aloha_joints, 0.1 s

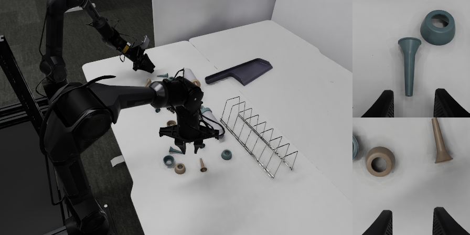R joints 11 96 -66 -3 60 -41, 315 -228 133, 10 1 -99, 83 -55 8, 26. L joints 22 115 -45 81 -39 -37, 401 330 48, 64 -40 -65, -52 -86 1, 27. Camera 71 -662 747, 30 65 -70, 91 -42 0
[0.390, 2.002, -0.785, 1.411, -0.684, -0.648, 0.26, 0.197, 1.673, -1.147, -0.051, 1.039, -0.722, 0.26]

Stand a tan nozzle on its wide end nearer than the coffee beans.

[0.381, 2.020, -0.804, 1.387, -0.689, -0.634, 0.26, 0.215, 1.848, -1.278, -0.086, 1.067, -0.815, 0.26]
